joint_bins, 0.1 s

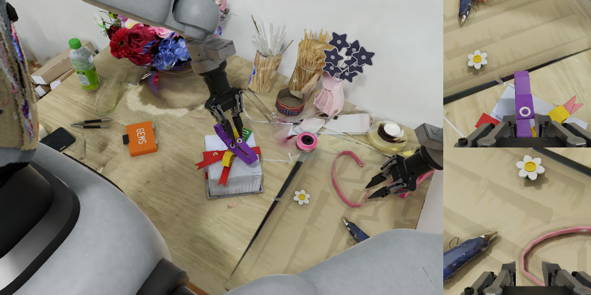R joints 24 58 -105 38 51 40 -77, 544 -327 80, -22 38 -90, 87 49 -1, 28. L joints 133 61 -74 -89 -64 3 51, 443 10 191, -18 -49 -85, -93 37 -2, 19. Camera -14 -225 848, 50 31 -81, 52 -85 0

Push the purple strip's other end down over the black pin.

128 128 128 128 128 128 128 70 131 126 128 130 128 124 129 31
